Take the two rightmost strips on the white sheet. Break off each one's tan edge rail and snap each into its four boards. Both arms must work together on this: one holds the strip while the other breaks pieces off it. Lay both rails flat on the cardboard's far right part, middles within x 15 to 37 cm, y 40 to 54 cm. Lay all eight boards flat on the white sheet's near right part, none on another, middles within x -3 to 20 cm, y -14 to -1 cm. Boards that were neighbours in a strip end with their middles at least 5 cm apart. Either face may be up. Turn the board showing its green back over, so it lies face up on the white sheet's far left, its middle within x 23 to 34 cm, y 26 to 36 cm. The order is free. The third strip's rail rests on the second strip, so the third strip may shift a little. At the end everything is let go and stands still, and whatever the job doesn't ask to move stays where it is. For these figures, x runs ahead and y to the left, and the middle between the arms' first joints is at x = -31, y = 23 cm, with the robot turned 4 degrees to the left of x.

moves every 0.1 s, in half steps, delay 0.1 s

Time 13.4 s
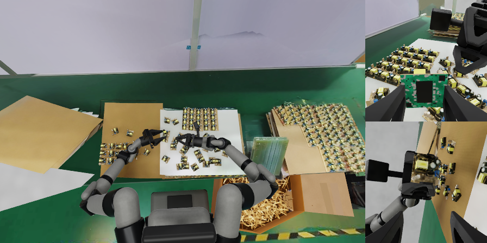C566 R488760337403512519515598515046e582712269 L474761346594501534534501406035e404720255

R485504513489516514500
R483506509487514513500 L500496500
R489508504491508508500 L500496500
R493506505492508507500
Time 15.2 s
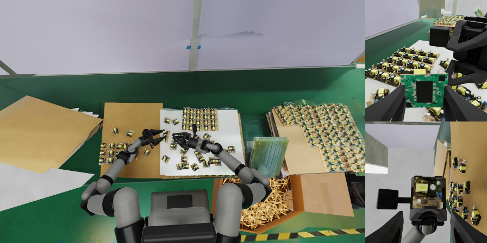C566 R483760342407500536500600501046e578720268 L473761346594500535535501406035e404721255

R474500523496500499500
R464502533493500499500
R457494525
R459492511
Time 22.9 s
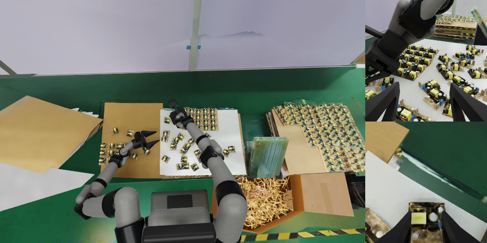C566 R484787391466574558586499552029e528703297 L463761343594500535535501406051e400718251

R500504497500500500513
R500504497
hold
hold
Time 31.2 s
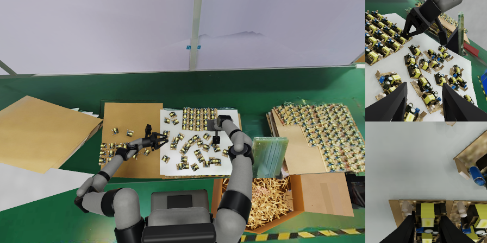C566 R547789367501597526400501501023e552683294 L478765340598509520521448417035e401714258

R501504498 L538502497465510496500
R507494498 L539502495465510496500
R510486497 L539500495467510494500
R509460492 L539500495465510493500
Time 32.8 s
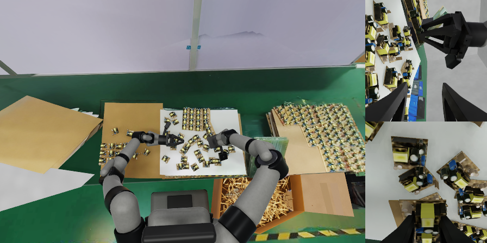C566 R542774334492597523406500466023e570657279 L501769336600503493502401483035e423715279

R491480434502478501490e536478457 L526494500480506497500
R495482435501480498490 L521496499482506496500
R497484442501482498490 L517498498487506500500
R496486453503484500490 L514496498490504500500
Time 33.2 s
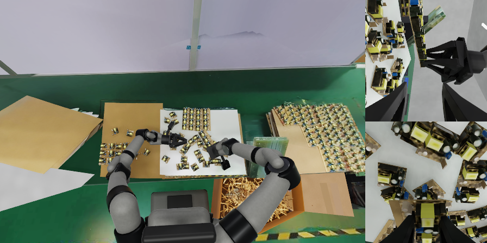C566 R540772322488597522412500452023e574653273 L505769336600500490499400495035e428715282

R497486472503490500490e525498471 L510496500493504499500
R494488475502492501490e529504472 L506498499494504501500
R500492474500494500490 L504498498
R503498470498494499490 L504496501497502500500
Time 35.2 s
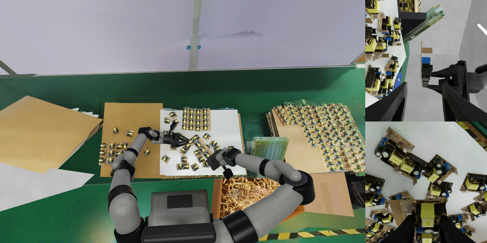C566 R537768309484597520421499439023e582653263 L507768336599498488498400501035e433714285

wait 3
L510500497497502500500
L518500496
L537496496500504500500
L548498494500506500500
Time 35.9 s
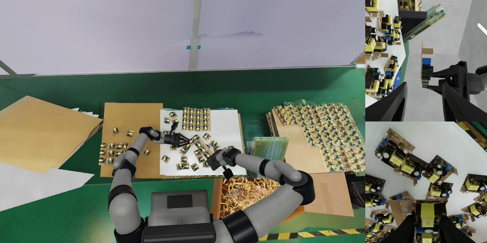C566 R537768309484597520421500439023e582653263 L510768336599499486499400502035e435714286

L547498491
L542498492
L531498493
Re509508495 L522502494
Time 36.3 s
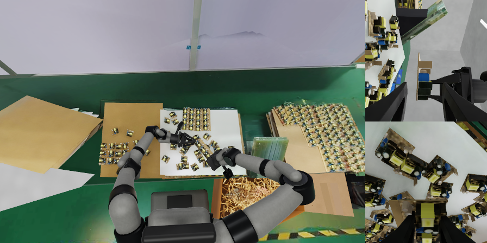C566 R537768309484597520421500439023e583653263 L518768335599500484500400502035e439715287

Re509508495 L517500495
L512500497
L507500498500500500464
L504502498500500500464
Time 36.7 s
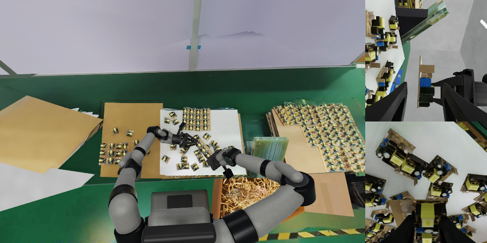C566 R538768309484597520421500439023e583654263 L520768335599500484500400502021e439715287

L504500498501500498479
L504500498501500498485
L503498500501500498485
L503498500501500498485
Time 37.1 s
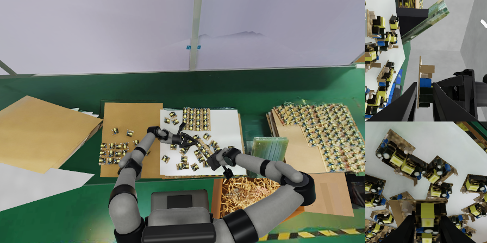C566 R538768309484597520421500439023e583654262 L520768334599500484500400502016e440715287

R505500494
R510500487
R512498481
R515496474
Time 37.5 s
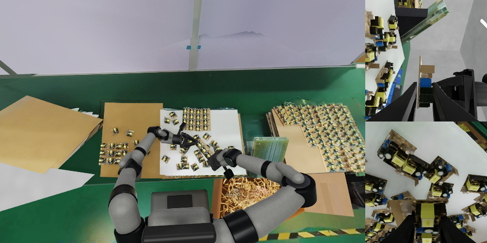C566 R538768308484596521421500439023e584653261 L520768334599499483500400502016e440716287

R514488476 L498502503
R510482480 L495502503
R505478491 L495500503
R498480496
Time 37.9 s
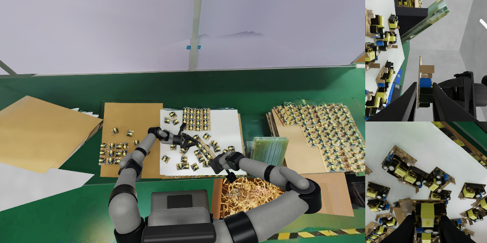C566 R541766305485597521420501440023e585652257 L520768334599499484499400502015e440716286

R498486496
R498488493e510502485
R499488492e510502485
R498488496
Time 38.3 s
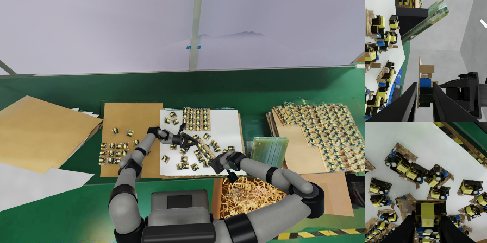C566 R541763305485596522421501439023e586651254 L520768334599499484500400502016e440716287

R502492494
R498492493
R498492493
R497492495
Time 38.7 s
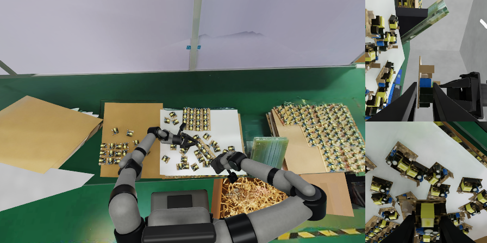C566 R542762304485597521420501439023e587651253 L520768334599499484499400502016e440716287

R498496496
R497496498
R497498498
R498498496
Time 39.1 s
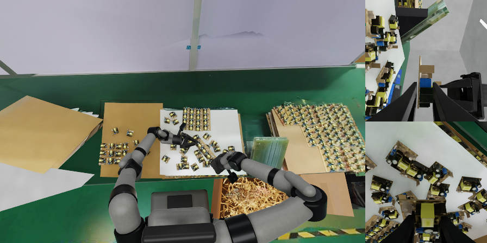C566 R541762304485597521421501439023e587651253 L520768334599499484499400502016e440716287

hold
hold
hold
hold
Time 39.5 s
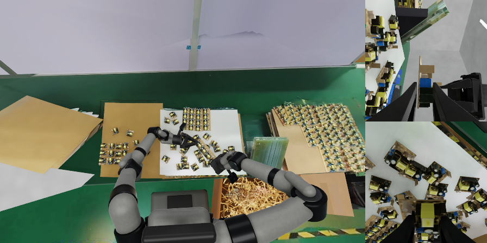C566 R541762304484597521421500439023e587650253 L520768334599499484499400502016e440716287

R505500504500504500490
R511500509500506500490
R525500520501516498490
R541502529501526498490
R550510534501532498490
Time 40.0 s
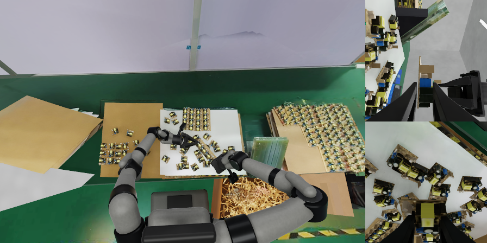C566 R543761305485597520417499444023e587651252 L520768334599499484499400502016e440716287

R553520529501536498490
R549536515501540498490
R543544506500540497490
R539554492500538497490
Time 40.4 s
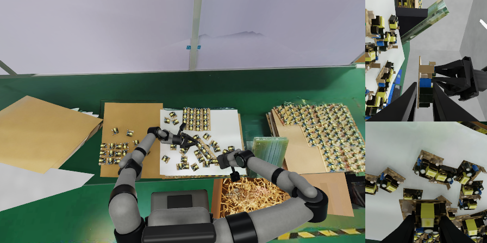C566 R553767309491597523405499470023e588653252 L520768334599499484499400502016e440716287

R535560487500538497490
R532560482500536497490
R529560482498534496490
R524550486498524496490
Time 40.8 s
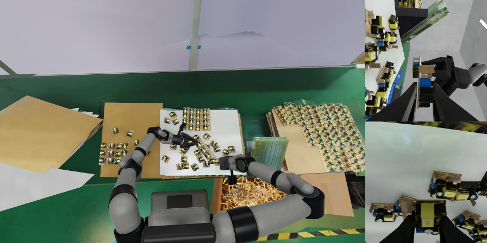C566 R557776308497597526400499491023e590658254 L520768334599499484499400502016e440716287

R517542491500516497490
R508538496501508498490
R505542497
R504536498
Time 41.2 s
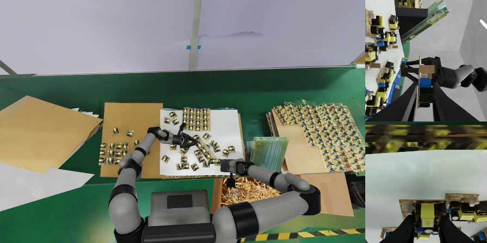C566 R561785305500597525400499502023e590662256 L520768334599499484499400502016e440716287

R502530501
R499520504
R500514503
R498506503501498498514
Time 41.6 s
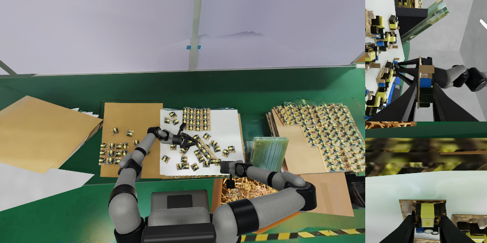C566 R561789304501597524400500502023e590665258 L520768334599499484499400502016e440716287

R499504504501500498513
R498504506501500498512
R499504504
R499504504
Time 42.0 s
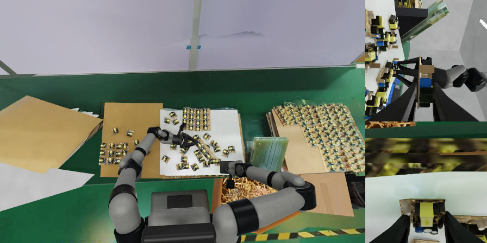C566 R561789305501597525400500501034e590665259 L520768334599499484499400502016e440716287

R500502503
R500502503
R500490503
R500480503
R495454509500496500500
R493432515500494500500
R480428538501482498500
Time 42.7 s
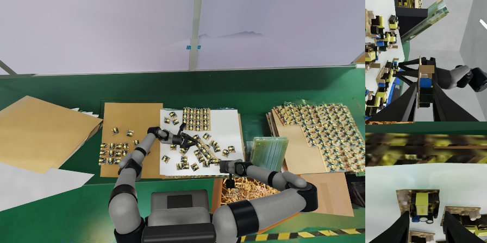C566 R560784305500597524400500499034e590663258 L520768334599499484499400502016e440716287

R467432558501470498500
R453434570502462501500
R452438571503460502500
R452446554502462501500
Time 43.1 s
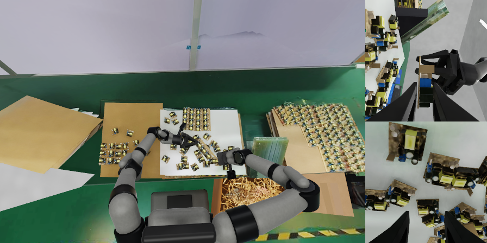C566 R552770317494597524403500475034e587657260 L520768334599499484499400502016e440716287

R446452539500462500500
R442468513500464500500
R448480495502470501500
R457488484499476502500
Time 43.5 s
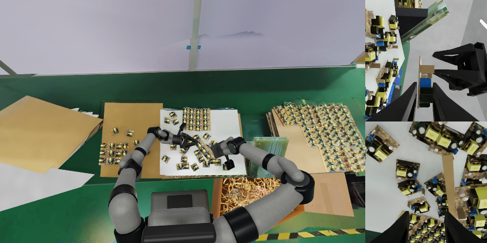C566 R544764323489597523410501456034e584655264 L520768334599499484499400502016e440716287

R464494477497482500500
R472496481500486500500
R476498479500488500500
R481500482500490500500
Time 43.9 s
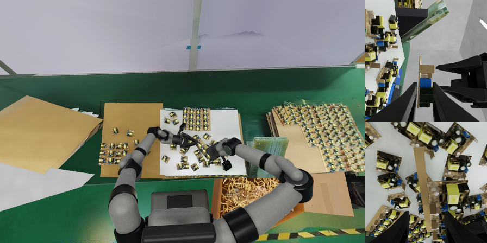C566 R537763320486597521416500446034e583655265 L520768334599499484499400502016e440716287

R484498488500492500500
R488496493
R491496493
R489498491500494500500
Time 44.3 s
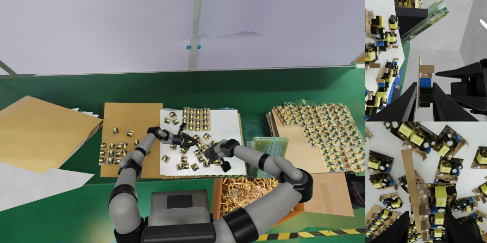C566 R535763318485597521418500443034e583654265 L520768334599499484499400502016e440716287

R487498487498494499500
R489498491
R489498491500496500500
R492498491
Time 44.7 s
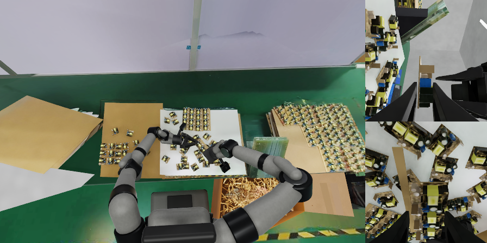C566 R533763317485597520420500441034e582654265 L520768334599499484499400502016e440716287

R495498493
R498498496
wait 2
R500506497500498497500
R500514500
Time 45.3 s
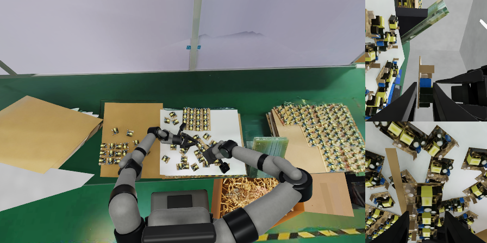C566 R532763316484597520420500440034e582655266 L520768334599499484499400502016e440716287

R500524500
R504532501498500496500
R506530499
R501522498
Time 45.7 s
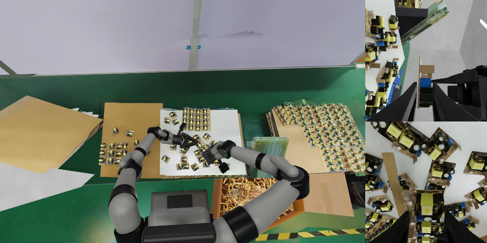C566 R532766316486597519421500439034e582656268 L520768334599499484499400502016e440716287

R503514500
R504510501
R504506501501500498465
R503504502501500498465
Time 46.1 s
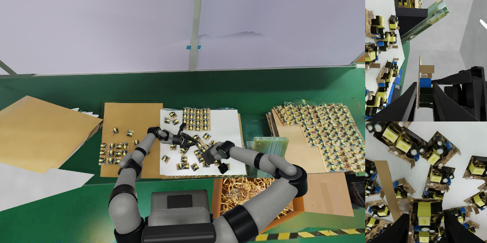C566 R532768316486597519421501439023e581657269 L520768334599499484499400502016e440716287

R500504500500500500478
R500504500500500500478
R500504500500500500478
R505502494
R510500487
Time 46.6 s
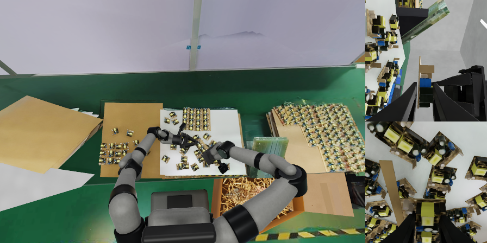C566 R532769316486597519421501439023e581657268 L520768334599499484500400502016e440716287

R516498480
R521494473
R519482469
R514466476
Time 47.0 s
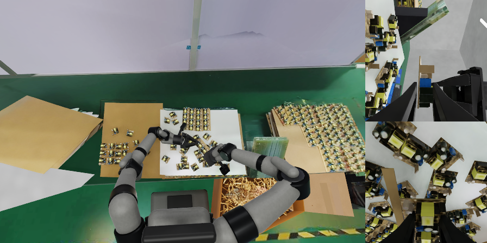C566 R534768313487597520421502439023e582656266 L521768334599499483499400502016e440716287

R505462491
R503466500
R499480494
R499484494
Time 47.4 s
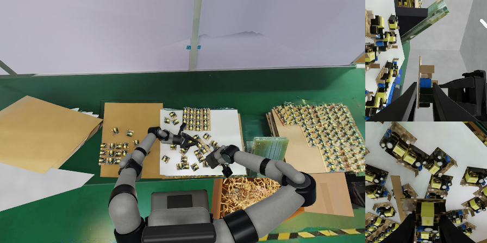C566 R536764311488597520421502439023e584653262 L521768334599499483499400502016e440716287

R498490496
R500492497
R498494496
R498494496
R500494497
R500494497
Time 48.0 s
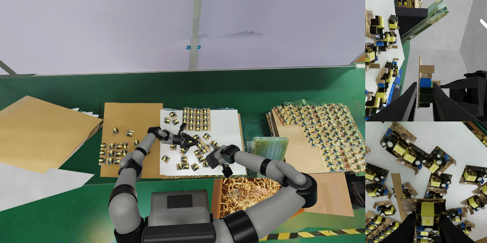C566 R536763310487597519421502439023e584653261 L520768334599499484499400502016e440716287

R498496499
R498496499
hold
hold
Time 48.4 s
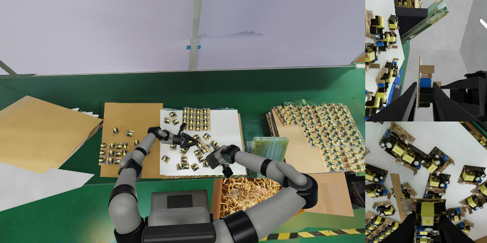C566 R536762310487597519421501439023e584652261 L520768334599499484499400502016e440716287

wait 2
R508500506500504500490
R517500514500506500490
R539504531500514500490
R559508544501522498490
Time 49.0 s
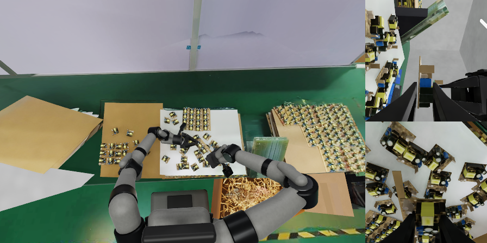C566 R537762312486597519419500441023e584652261 L520768334599499484499400502016e440716287

R548508533501518498490
R539516528500518500490
R543522542499522502490
R555524556501524498490
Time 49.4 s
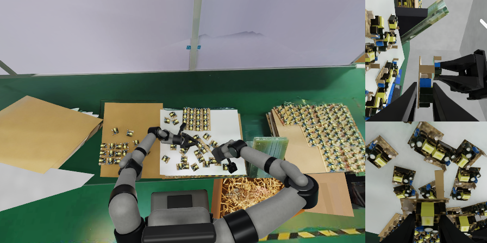C566 R547763319490597521412501453023e585654261 L520768334599499484499400502016e440716287

R528518532500514500490
R518524529500512500490
R529532543500518500490
R544536557503524500490
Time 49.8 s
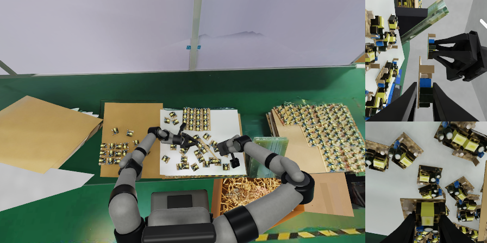C566 R556767329493597523406501466023e584657265 L520768334599499484499400502016e440716287

R527526531501514498490
R522528530498512499490
R529532543500518500490
R544536555501524498490
